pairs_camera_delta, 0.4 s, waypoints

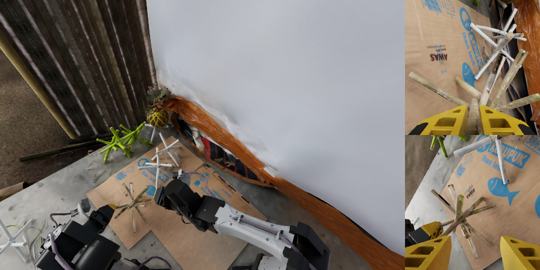R -137 217 718, -62 0 78, 73 37 58, 41. L -352 285 771, 38 -42 83, 49 -66 -56, 9. Camera 887, 3 -64 -77

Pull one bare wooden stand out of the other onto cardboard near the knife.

R: position x=-24 y=+15 z=+12 rotation rx=-0.5 ry=+1.3 rz=+0.8 grip=-1 | L: position x=+14 y=+11 z=+7 rotation rx=+0.9 ry=+2.0 rz=-1.0 grip=-9
